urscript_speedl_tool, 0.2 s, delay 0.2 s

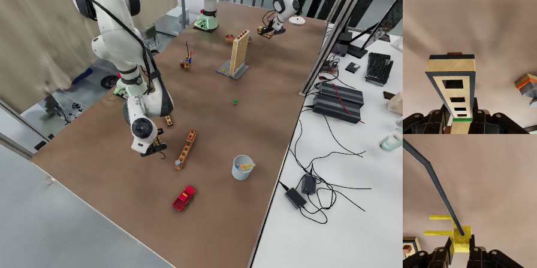R -277 790 545, -20 86 48, -92 1 -40, 25. L 527 796 1631, -34 79 51, -88 -9 -47, 32. Camera 850, -1 82 58, 100 1 0

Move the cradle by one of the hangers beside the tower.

speedl(in_tool([-0.047, -0.125, 0.004, 0.02, 0.35, -0.03]), a=5) # right
rq_move(255) # right
speedl(in_tool([0.018, 0.001, -0.020, -0.09, 0.31, 0.30]), a=5) # left
rq_move(255) # left
